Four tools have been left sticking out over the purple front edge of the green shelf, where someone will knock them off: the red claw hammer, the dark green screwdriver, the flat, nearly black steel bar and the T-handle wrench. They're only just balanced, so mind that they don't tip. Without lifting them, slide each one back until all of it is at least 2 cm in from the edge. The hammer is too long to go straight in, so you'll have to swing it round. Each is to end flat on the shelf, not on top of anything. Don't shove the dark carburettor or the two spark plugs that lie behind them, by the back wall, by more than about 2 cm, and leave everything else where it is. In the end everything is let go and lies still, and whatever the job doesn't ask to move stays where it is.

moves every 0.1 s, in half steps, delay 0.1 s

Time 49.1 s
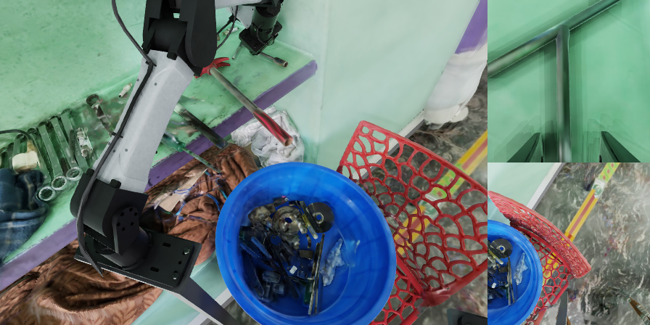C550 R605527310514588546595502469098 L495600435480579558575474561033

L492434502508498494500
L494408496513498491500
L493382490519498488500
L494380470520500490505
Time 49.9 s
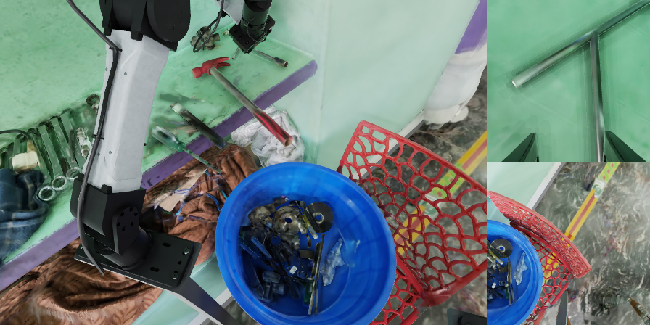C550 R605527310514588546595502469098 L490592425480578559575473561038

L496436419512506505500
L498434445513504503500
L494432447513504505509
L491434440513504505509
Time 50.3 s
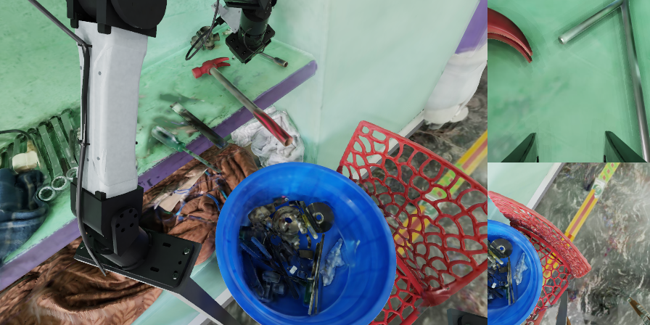C550 R605527310514588546595502469098 L489591412479579558578477559040

L489438423512504505500
L497436448514504502500
L498438450514502502500
L491444440513502503500
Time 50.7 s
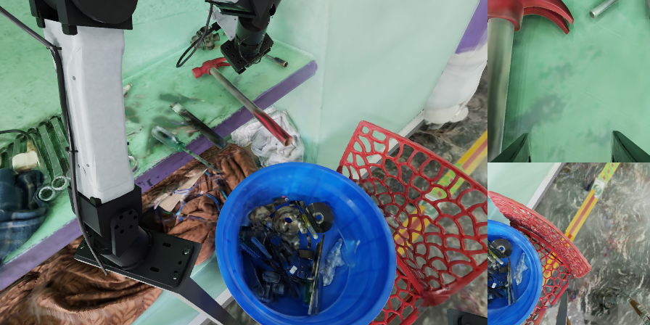C550 R605527310514588546595502469098 L486590400478578558581481556046

L487446424512502505500
L494444447513500500500
L493456450513500500507
L490472443512500501507
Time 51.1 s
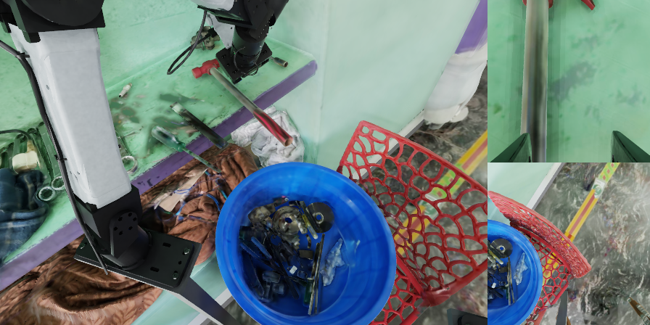C550 R605527310514588546595502469098 L485589389476578558583486553048

L491474451512500501500
L498484474514498497500
L502494495517494494500
L501500497513494494500
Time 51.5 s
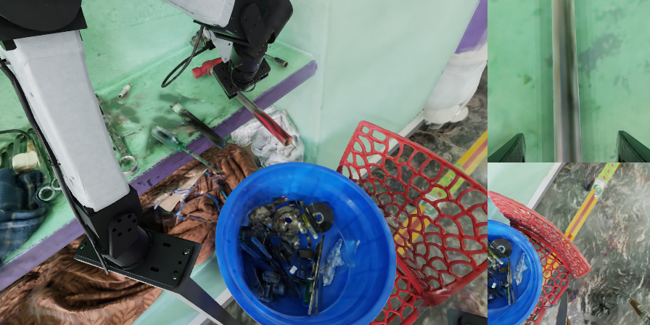C550 R605527310514588546595502469098 L483592382475577558585488552052

L500504500511496495500
L502506504510496497500
L501510502506496499500
L501510502506496499500
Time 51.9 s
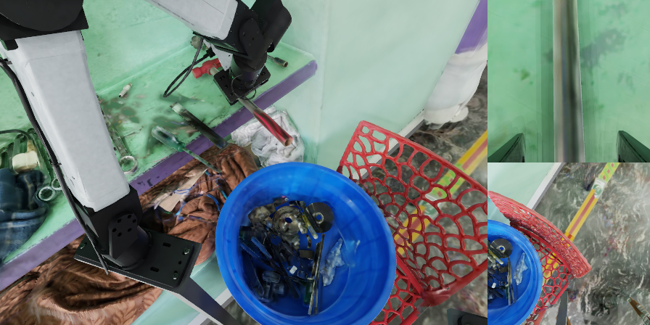C550 R605527310514588546595502469098 L483595382476576560584485552052

L501506502506496499500
L501504502506496499500
L501504502506496499500
L501504502506496499500
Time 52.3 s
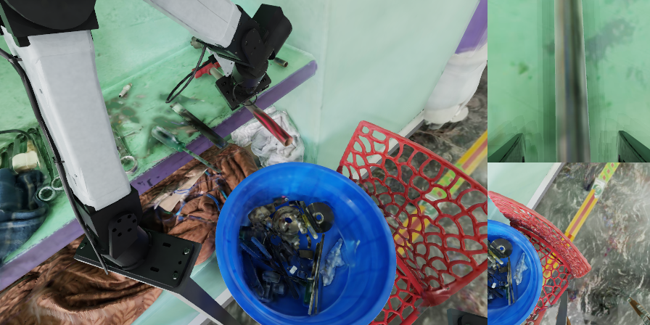C550 R605527310514588546595502469098 L483599382476576560584486552052

L501498502506496499500
L501492502506496499500
L501490502505496497500
L501490502505496497500
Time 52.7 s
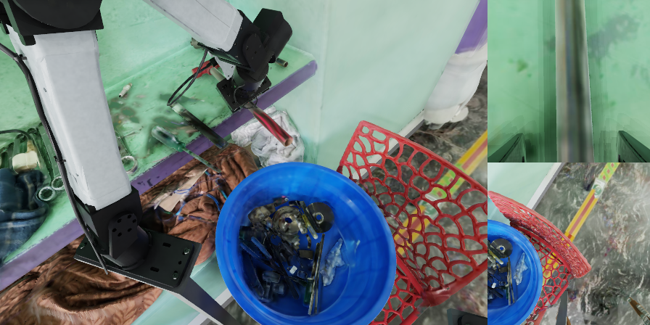C550 R605527310514588546595502469098 L483600382476576560584486552052

L501490502505496497500
L501490502505496497500
L501490502505496497500
L501490502505498497500
L501492502
L502492499
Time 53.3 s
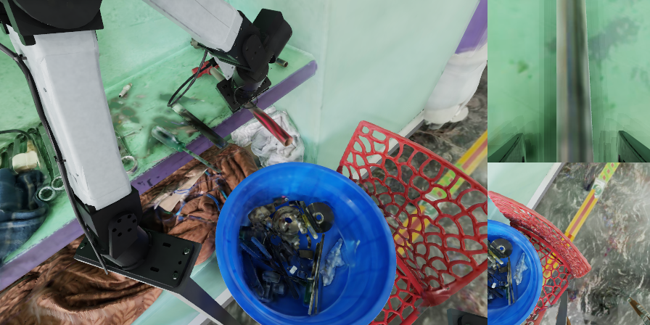C550 R605527310514588546595502469098 L483600382475575561583484553052

L502492499
L502492499
L502492499
L502492499
L504500500502500499485
L506506504502500499485
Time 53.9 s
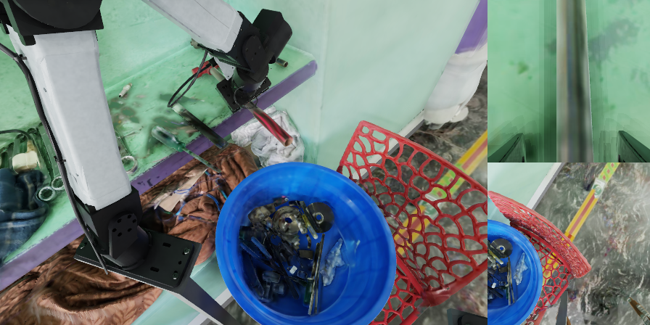C550 R605527310514588546595502469098 L483600382475575561583484553046

L508506503502500499466
L505506502500500500473
L503506501499500503487
L503504501499500503492
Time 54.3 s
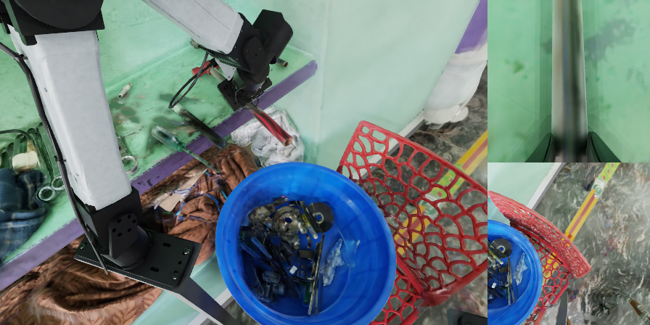C550 R605527310514588546595502469098 L484600382476574562583483553020

L503504501498500501492
L503506501498500501492
L495490509498496501490
L488474517496492500490
L477472536496480497490
L469472551497468495490
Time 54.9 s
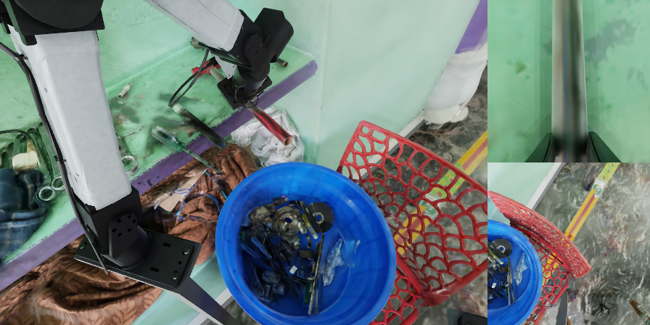C550 R605527310514588546595502469098 L483599382474576560583486554020

L455476571501454493490
L444478581505446493490
L440480586510442493490
L438478586512440496490
